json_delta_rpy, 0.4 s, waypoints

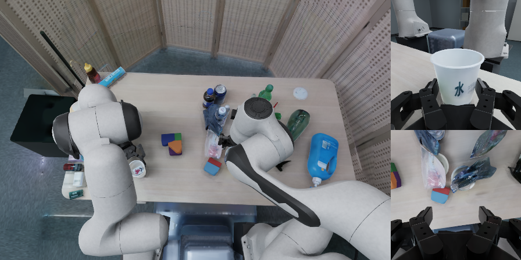R 317 -84 258, 0 0 -100, -10 -99 0, 71. L 257 320 44, -77 -58 -28, -60 80 1, 56. Camera 39 54 1104, 37 2 -93, 8 -100 1

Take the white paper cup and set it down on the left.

{"right": {"position": {"x": -0.2, "y": 0.2, "z": 0.2}}, "left": {"position": {"x": 0.5, "y": 3.5, "z": -6.4}, "rotation": {"roll": 0.0, "pitch": -0.1, "yaw": -0.4}}}
